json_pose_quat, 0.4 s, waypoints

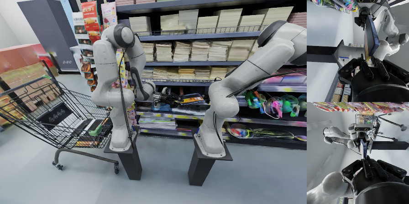R 216 -277 189, -32 95 0, 0 0 -100, 10. L 150 -128 192, -37 -93 1, 0 0 100, 34. Camera -526 -7 689, 80 11 -58, 10 -99 -6
{"right": {"position": [0.216, -0.277, 0.189], "rotation": [0.698, -0.698, -0.114, 0.117], "gripper": 0.010}, "left": {"position": [0.150, -0.128, 0.192], "rotation": [0.697, 0.693, -0.130, -0.132], "gripper": 0.034}}

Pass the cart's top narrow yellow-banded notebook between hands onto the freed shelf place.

{"right": {"position": [0.219, -0.279, 0.190], "rotation": [0.698, -0.697, -0.114, 0.116], "gripper": 0.000}, "left": {"position": [0.148, -0.126, 0.190], "rotation": [0.695, 0.695, -0.129, -0.132]}}
